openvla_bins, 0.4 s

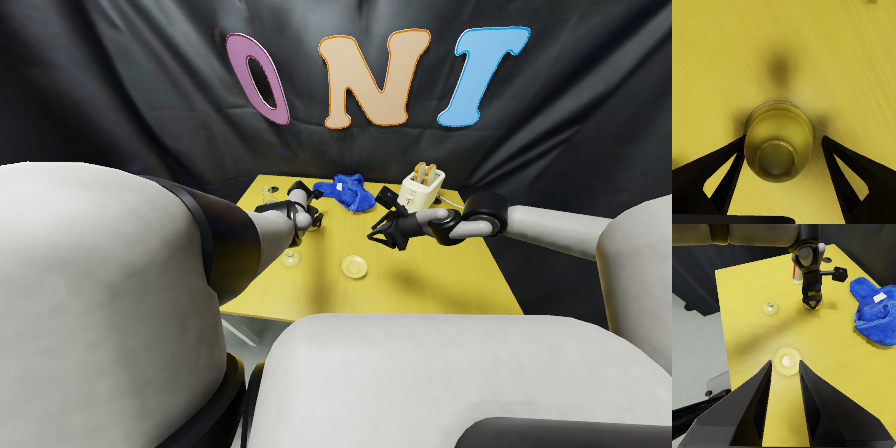R 102 24 513, -68 19 71, 47 -63 62, 32. L -109 -16 842, 22 45 86, 80 43 -43, 89. Base. Camera 623, 0 -70 -72

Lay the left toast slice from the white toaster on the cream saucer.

126 125 125 130 126 129 95 142 77 83 149 131 109 254 128 128 128
